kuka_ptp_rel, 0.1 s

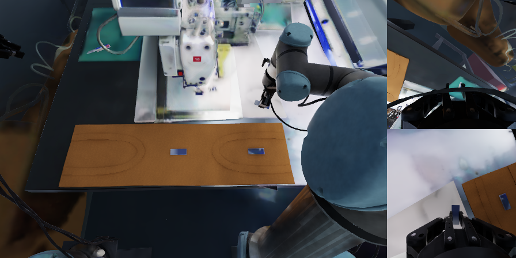R joints 79 -74 114 -130 -90 -78, 537 -273 57, 1 0 -100, -92 38 -1, 21. L joints 115 -56 75 -115 -125 78, 671 599 188, 33 -47 -82, 82 58 0, 36. Camera 69 0 753, 46 -1 -89, -1 -100 1

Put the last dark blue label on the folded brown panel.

R: PTP_REL {A1 0.93, A2 -2.73, A3 2.45, A4 0.29, A5 0.06, A6 -1.54}
R: GRIP(10.8)
L: GRIP(36.1)
